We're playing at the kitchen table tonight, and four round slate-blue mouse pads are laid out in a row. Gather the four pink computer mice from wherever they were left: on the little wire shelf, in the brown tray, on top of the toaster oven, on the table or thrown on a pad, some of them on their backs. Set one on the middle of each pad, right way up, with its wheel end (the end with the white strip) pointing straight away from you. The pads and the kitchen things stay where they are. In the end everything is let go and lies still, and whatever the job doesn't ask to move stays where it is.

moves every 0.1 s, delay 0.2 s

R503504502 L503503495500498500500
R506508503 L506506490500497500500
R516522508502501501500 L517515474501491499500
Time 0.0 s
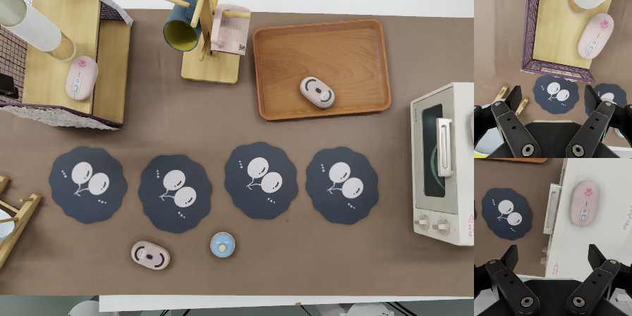C586 R617621267503600493599498515087e604574156 L389641289501600505599498512088e392576165

R525535513503502501500 L527523459502487498500
R534548516504502502500 L537530443503482498500
R539555517504501503500 L543533429504480497500
R538555516504501503500 L545535422504478497500
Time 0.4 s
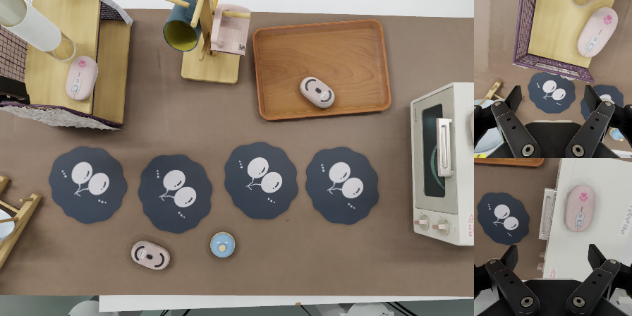C586 R624630271503600495599497513087e605574157 L396649282502600504597497525088e393575157

R535552515504501504500 L544536419505478497500
R524538511504501504500 L542537419505477497500
R515526508503500503500 L541537421505477496500
R506512504503500503500 L541537422505477496500
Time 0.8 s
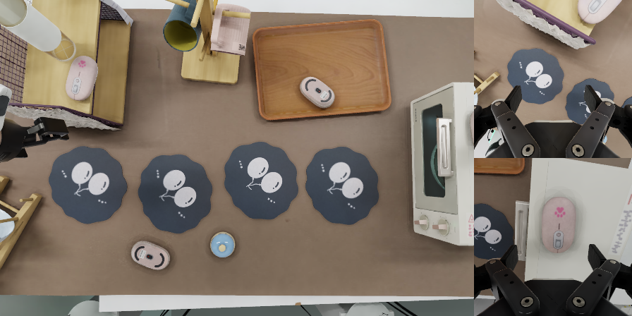C586 R634644275502600498599498511087e606575160 L408659264502600506590495543088e396574142

R500504502502499502500 L540537424505477496500
R498500500502499502500 L540536425505477496500
R498499500502499502500 L539536426505477496500
R498499500502499502500 L538535427505477496500
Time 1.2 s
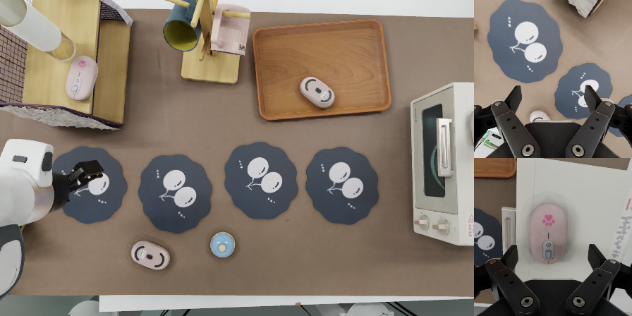C586 R636647276502600498599498510087e607575161 L422671243504600507577492563088e398576124

R498499500502499502500 L537535429506477496500
R498500499 L536535430506477496500
R499500498 L535535431506477496500
R499500497 L531533436506478496500
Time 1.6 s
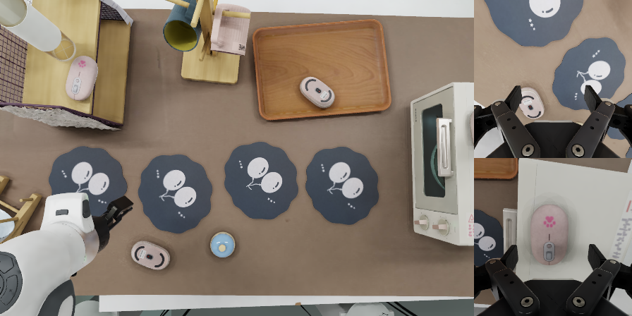C586 R636647277501600499599499511087e607575161 L436684222506599509561490579088e398582108

R499499497 L529530441506479496500
R498499497 L519521457506484497500
R498499498 L512513470506488497500
L504504486505493497500e489521474
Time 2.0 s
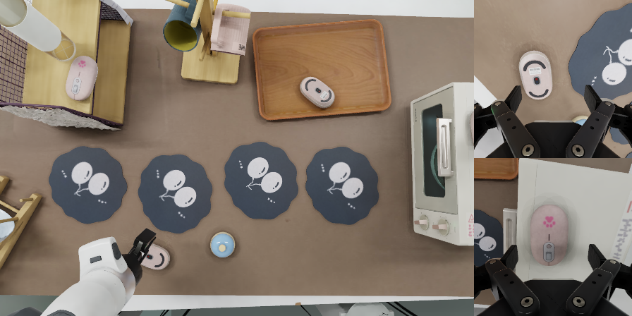C586 R636647276500600500599500511087e607575160 L448695202505599512542487590088e394589096

L500500495504496497500e493516480
L498497499504497498500
L497497501503498498500
L497496501503498498500
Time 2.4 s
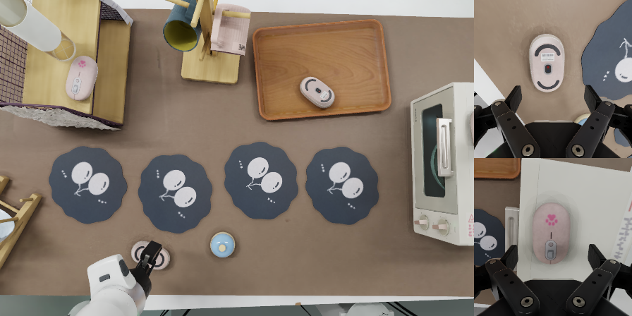C586 R635647276500600500599500511087e607575160 L449696199506599513539486591088e392591092

L497496501503498498500
L496496501503499499500
L497497501503499500500
L498498500
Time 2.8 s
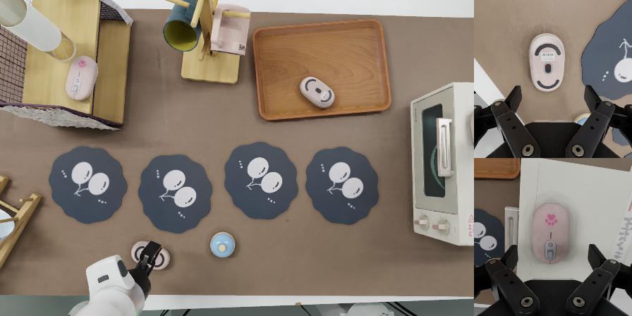C586 R635647276500600500599500511087e607575160 L449696200507599514537484591088e391592091

hold
hold
L502501498
L502502498
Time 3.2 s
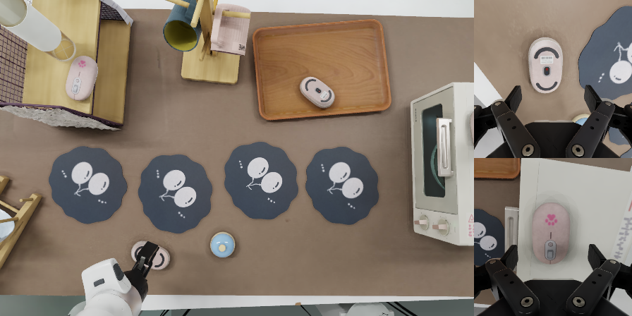C586 R635647276500600500599500511087e607575160 L448695200507598517537482591088e391595088

L502502498
L502502498
L502502498
L502502498
L502502498
R501505501 L502501498
R501510501 L502501499
R501524501 L502501499
R501536500 L502501500
R501540500 L502501500
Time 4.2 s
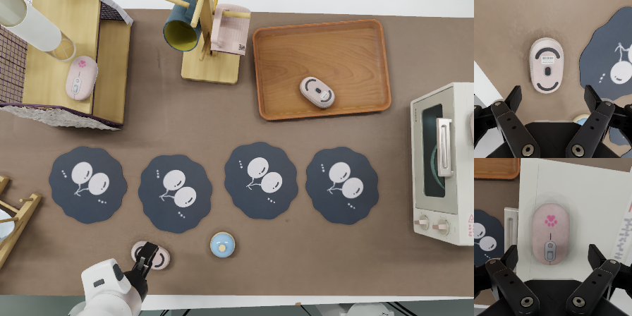C586 R635650277500600501599500511087e607575160 L448695200506598517537482591088e391595088

R500538499 L502500500
R500527498 L502500501e505502498
R500516498 L502499501e506503496
R500507498 L502499501
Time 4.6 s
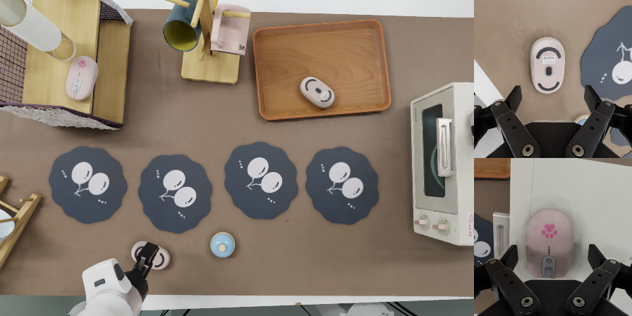C586 R636660277500600500599500511087e607575162 L448696199506599516537483591088e391594088

R500502498 L500499502
L498498503
L497498503
L497499503
